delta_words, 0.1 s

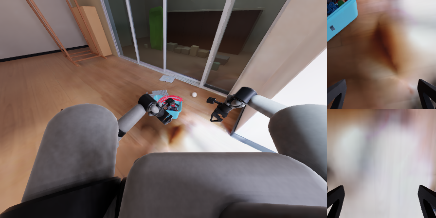R 342 485 395, -20 97 13, 66 4 75, 84. L 13 483 392, 40 87 30, 61 -1 -79, 83. Base. Camera 772, 0 72 70, 100 1 0

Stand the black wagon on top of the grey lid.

R right 0 open 1 L tipaway 0 open 1 B509506496
